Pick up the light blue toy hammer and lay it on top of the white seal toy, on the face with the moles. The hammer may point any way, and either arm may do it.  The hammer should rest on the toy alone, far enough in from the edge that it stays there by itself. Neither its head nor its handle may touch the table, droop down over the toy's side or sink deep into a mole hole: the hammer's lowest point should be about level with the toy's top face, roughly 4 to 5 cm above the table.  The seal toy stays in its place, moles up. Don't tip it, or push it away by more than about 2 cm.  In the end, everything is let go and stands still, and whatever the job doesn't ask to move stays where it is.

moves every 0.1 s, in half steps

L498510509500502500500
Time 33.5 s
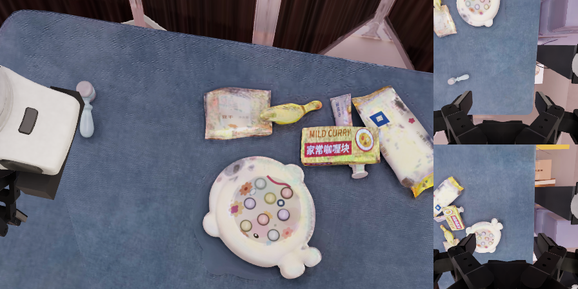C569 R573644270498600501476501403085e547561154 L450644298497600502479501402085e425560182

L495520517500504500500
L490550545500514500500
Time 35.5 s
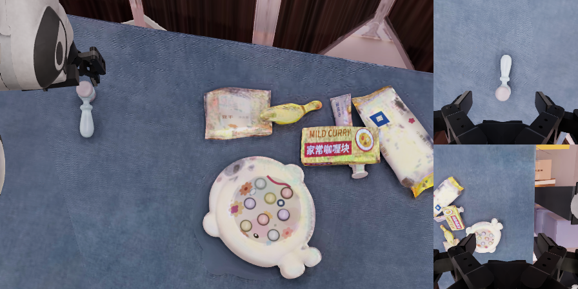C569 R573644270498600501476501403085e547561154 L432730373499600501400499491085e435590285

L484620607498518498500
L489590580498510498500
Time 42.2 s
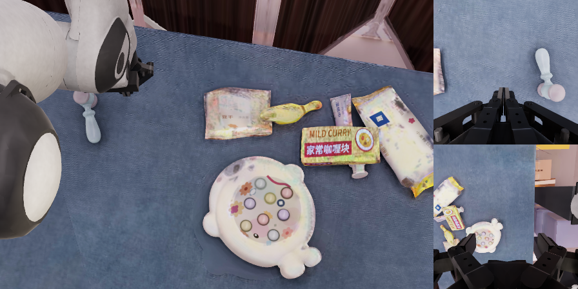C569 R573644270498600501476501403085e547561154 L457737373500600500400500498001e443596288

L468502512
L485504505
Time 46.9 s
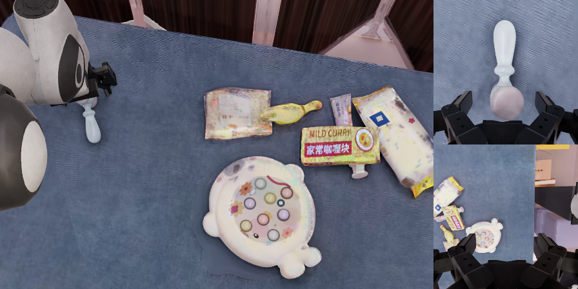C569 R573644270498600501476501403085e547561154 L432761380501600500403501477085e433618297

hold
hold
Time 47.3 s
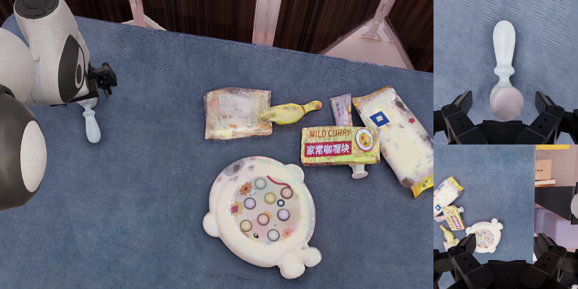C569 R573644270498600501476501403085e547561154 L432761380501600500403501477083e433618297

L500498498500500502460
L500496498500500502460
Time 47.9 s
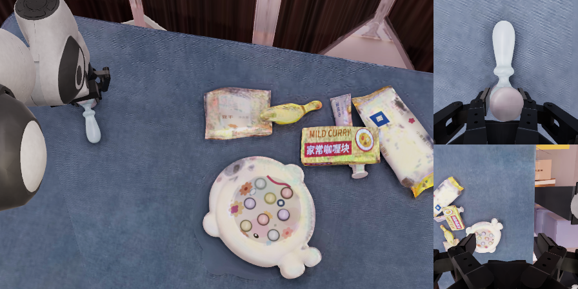C569 R573644270498600501476501403085e547561154 L432762380500600500403500477035e433618297

L500496500498500500463
L500496498498500500467
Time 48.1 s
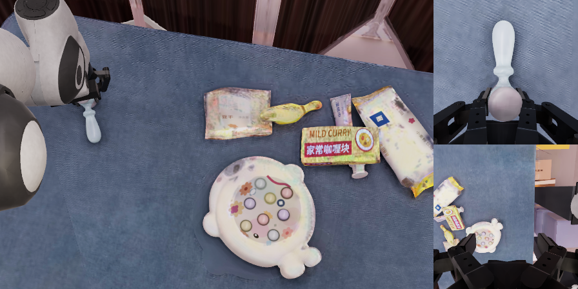C569 R573644270498600501476501403085e547561154 L432762380500600500403500477032e433618296

L500496498498500500467
L500496498498500500467
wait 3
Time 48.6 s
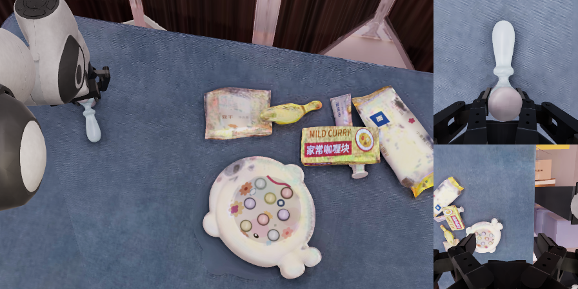C569 R573644270498600501476501403085e547561154 L432761380500600500403500477032e433618296

hold
L500486498
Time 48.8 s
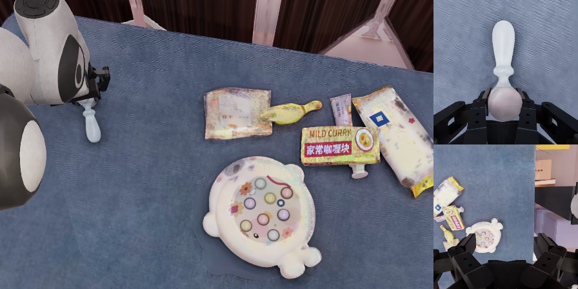C569 R573644270498600501476501403085e547561154 L432761380500600500403500477032e433618296

L500474498
L500436498
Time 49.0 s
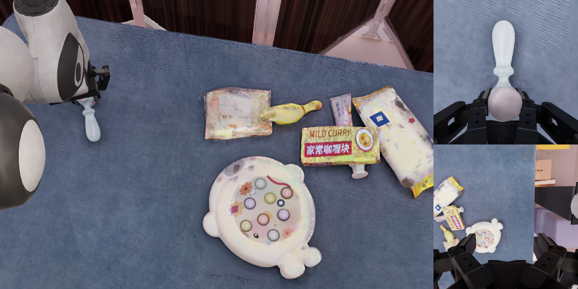C569 R573644270498600501476501403085e547561154 L432759380500600500403500477032e433617296

L502402498
L519376484
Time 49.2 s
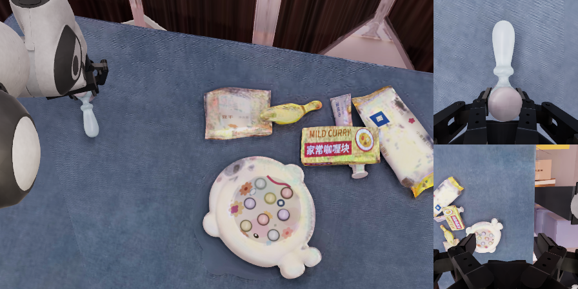C569 R573644270498600501476501403085e547561154 L432755381500600500403500477032e433614296

L537362468
L578388438500498500490
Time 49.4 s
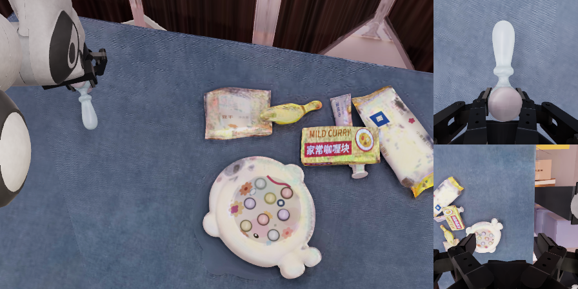C569 R573644270498600501476501403085e547561154 L434743380500600500403501477032e434604292

L609418413498496500490
L636458394498492500490
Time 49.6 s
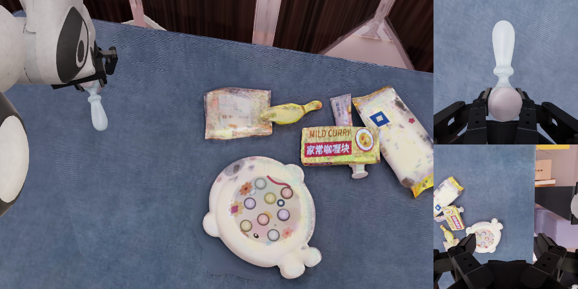C569 R573644270498600501476501403085e547561154 L442737375501600499403500475032e437596289

L648484390500490502490
L648496394504488501490
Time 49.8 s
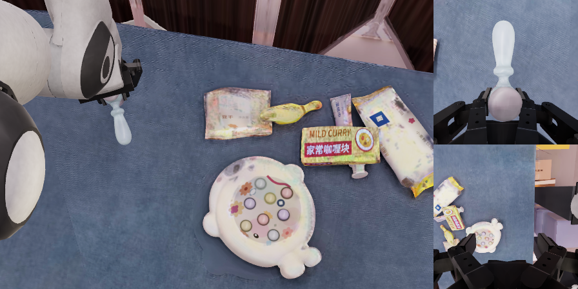C569 R573644270498600501476501403085e547561154 L451735368500600498404500474032e441592286

L645500398504486501490
L640496403506484501490
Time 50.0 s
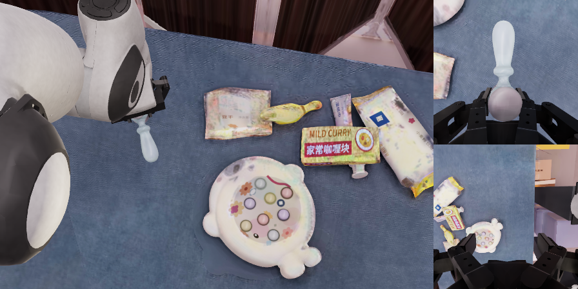C569 R573644270498600501476501403085e547561154 L467736358500600497405499470032e449589283

L637494408506482501490
L636490412506482499490
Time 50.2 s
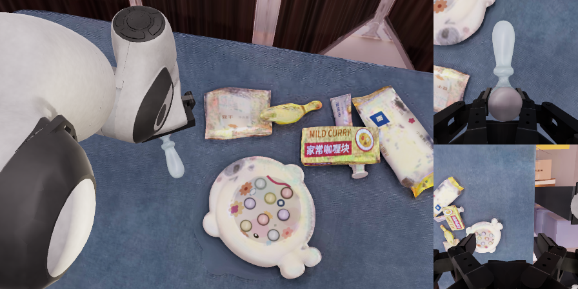C569 R573644270498600501476501403085e547561154 L478736350499600497406498466032e454587280

L636490414506482499490
L638492416506482499490
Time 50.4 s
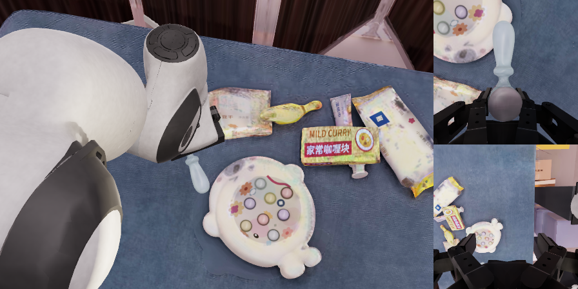C569 R573644270498600501476501403085e547561154 L489736342499600497407498462032e460585276

L641492418506482499490
L639496420506484499490
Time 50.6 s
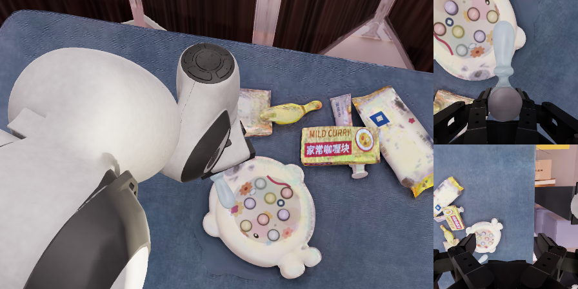C569 R573644270498600501476501403085e547561154 L500735334498600497409497459032e465584273

L636500425507486497490
L615512441507488497490
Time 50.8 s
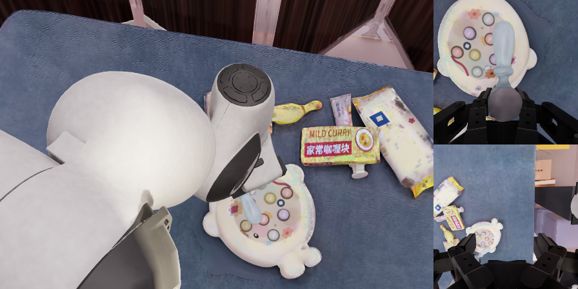C569 R573644270498600501476501403085e547561154 L508735328498600497410497457032e469584270

L595526455506490497490
L557534481506494497490
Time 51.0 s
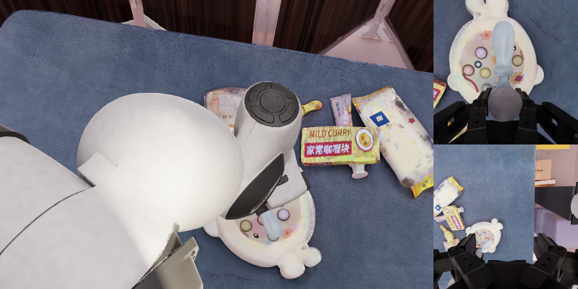C569 R573644270498600501476501403085e547561154 L518736321498600498411497455032e474584266

L529544504506496497490
L512540520506496497490
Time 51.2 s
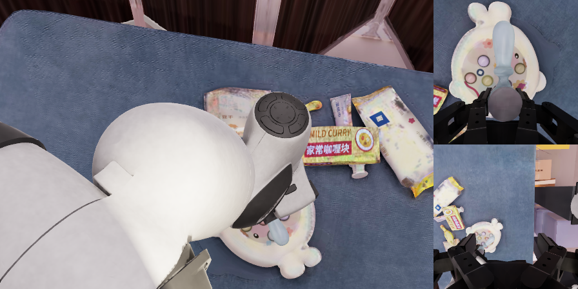C569 R573644270498600501476501403085e547561154 L519737319498600498411497455032e475585266

L507534527506496497490
L512524528505496495490
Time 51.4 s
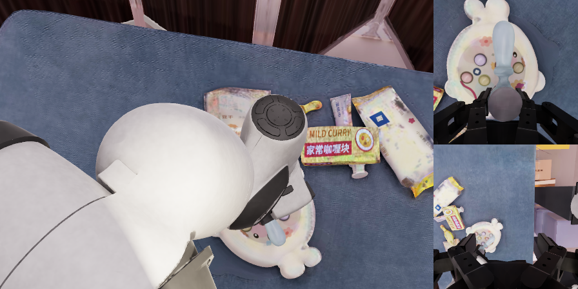C569 R573644270498600501476501403085e547561154 L518739319497600498411497454032e476586266

L518518527505498495490
L519516525505498495490
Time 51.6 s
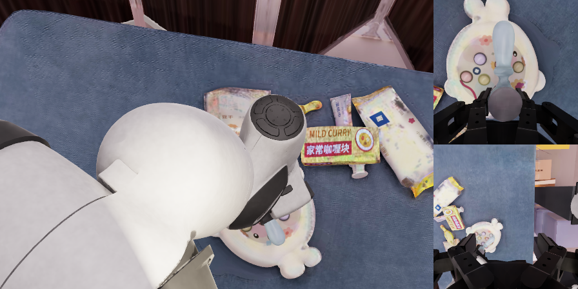C569 R573644270498600501476501403085e547561154 L518739320498600498411497454032e476586267

L519516525505498495490
L514516520
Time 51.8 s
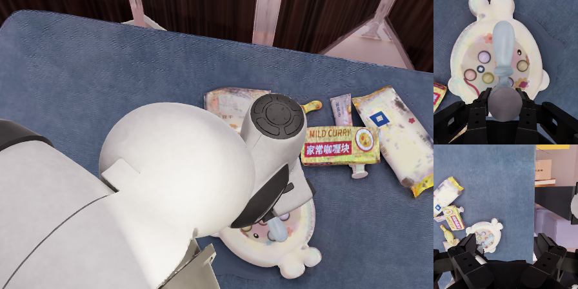C569 R573644270498600501476501403085e547561154 L520740321499600499412499453032e476587267

L511514512
L505510507
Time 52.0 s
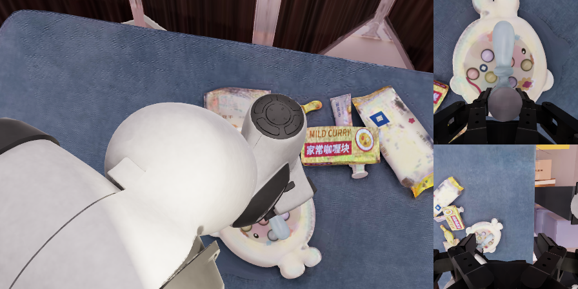C569 R573644270498600501476501403085e547561154 L520741322500600500412500452032e477588268

L503504504
hold
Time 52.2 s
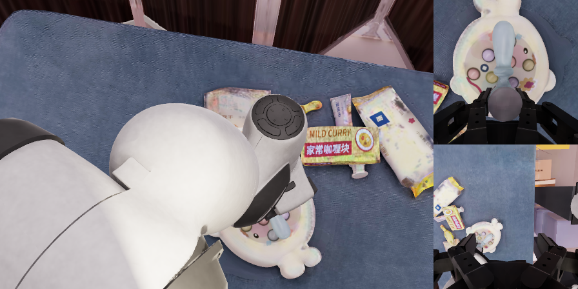C569 R573644270498600501476501403085e547561154 L521742323500600500412500452032e477589268

L498494500
L498494498
